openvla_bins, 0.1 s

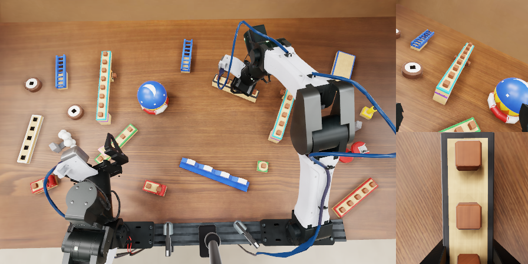R 129 -150 841, -29 21 93, 42 -85 32, 31. L -262 33 630, -26 -82 51, 89 -40 -20, 92. Camera 780, 0 -30 -95

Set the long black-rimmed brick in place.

128 127 126 128 128 128 0 128 128 128 128 128 128 255
